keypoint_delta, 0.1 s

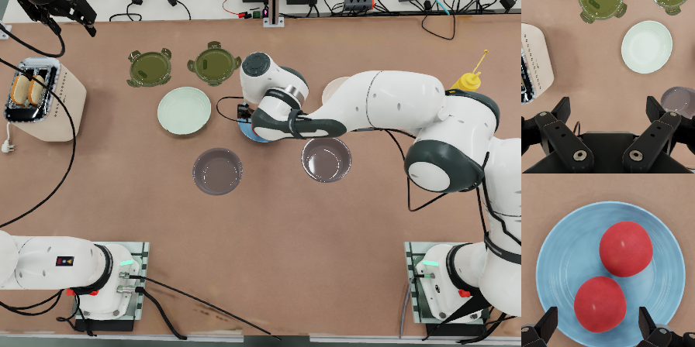R -29 972 518, 0 99 11, 100 0 -2, 88. L -474 612 573, 2 100 -4, 99 -2 -10, 88. Camera 1041, -3 95 32, 100 3 0

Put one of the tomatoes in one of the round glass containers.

R500520502500500500500500499
